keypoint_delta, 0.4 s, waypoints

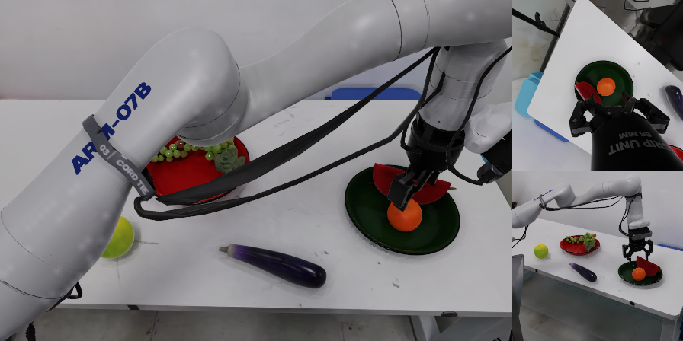R 284 506 386, 12 99 7, -79 14 -60, 76. Camera 611, -1 75 66, 100 2 0

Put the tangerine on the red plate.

R503512503464505531522499469
